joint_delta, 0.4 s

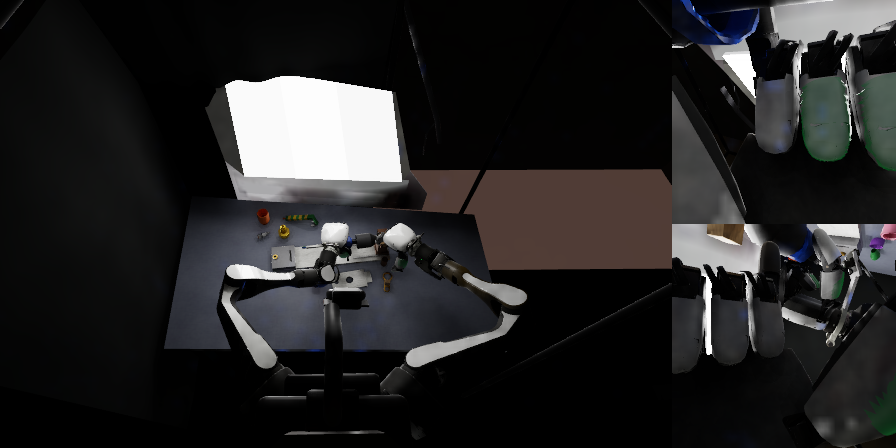R joints -36 -48 62 -25 27 -33, 448 -171 120, -11 56 -82, -86 -47 -21, 91, tips 25 133 71, 28 15 79, 19 75 5, 35 73 -7, 50 72 -24. L joints 29 -90 67 115 62 -68, 512 -29 90, 32 -75 -58, 93 12 35, 41, tips 38 -111 67, 38 -45 70, 19 -76 8, 34 -74 -5, 46 -74 -24. Camera -182 24 1294, 54 -1 -84, 0 -100 1

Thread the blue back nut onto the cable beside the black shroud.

R500500500500500500504t500500500i500500500r500500500 L493485510494499507459t500500500i500500500l500500500
